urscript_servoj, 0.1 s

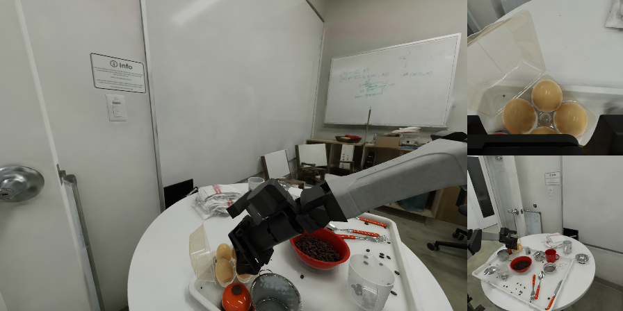R joints 22 167 135 -13 8 9, 616 234 53, 70 13 -70, 17 -99 -2, 41. Camera 408 533 426, 62 -75 -24, -77 -64 1
servoj([0.3894, 2.9116, 2.3577, -0.2291, 0.1451, 0.1628])
rq_move(112)

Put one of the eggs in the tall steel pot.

servoj([0.3911, 2.8773, 2.3431, -0.2306, 0.1477, 0.1625])
rq_move(135)
